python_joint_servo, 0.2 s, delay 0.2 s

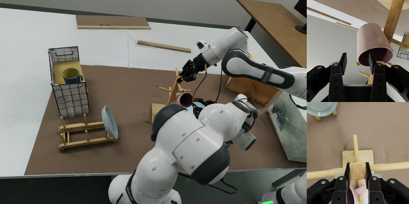R joints 8 26 41 -78 2 124 -38, 522 180 310, 8 51 -85, 99 -16 -1, 26. L joints -22 -2 -40 -135 84 107 34, 460 66 203, 89 36 -27, -43 87 -25, 45. Camera -212 522 966, 64 -21 -74, -11 -98 18
right.servo_j([0.148, 0.452, 0.724, -1.364, 0.040, 2.158, -0.656])
right.gripper.move(0.026)
left.servo_j([-0.378, -0.029, -0.698, -2.349, 1.463, 1.868, 0.585])
left.gripper.move(0.045)

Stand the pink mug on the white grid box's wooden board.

right.servo_j([0.143, 0.462, 0.713, -1.396, 0.029, 2.147, -0.667])
right.gripper.move(0.000)
left.servo_j([-0.363, -0.051, -0.714, -2.350, 1.456, 1.861, 0.611])
left.gripper.move(0.044)
